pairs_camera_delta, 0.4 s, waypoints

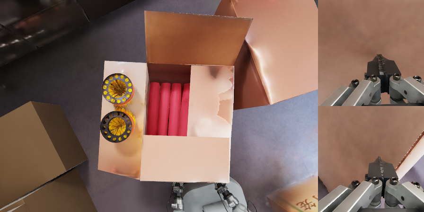R 396 504 1325, -50 -75 43, 73 -64 -26, 0. L 144 490 1324, 4 -90 44, 91 -15 -38, 0. Camera 1794, 0 -8 -100

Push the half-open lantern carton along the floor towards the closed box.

R: position x=-10 y=-1 z=+7 rotation rx=+0.1 ry=+0.0 rz=-0.6 | L: position x=+3 y=-1 z=+9 rotation rx=+0.0 ry=+0.0 rz=-1.0
